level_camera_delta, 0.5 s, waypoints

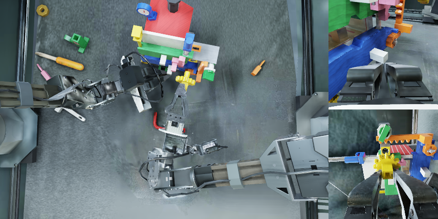R 36 559 91, 25 -1 97, -2 100 2, 15. L -3 662 149, 90 30 32, 34 1 -94, 0. Camera 719, -1 100 8, 100 1 0

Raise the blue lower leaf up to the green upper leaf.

R500500500500500500485 L502504504500499499500
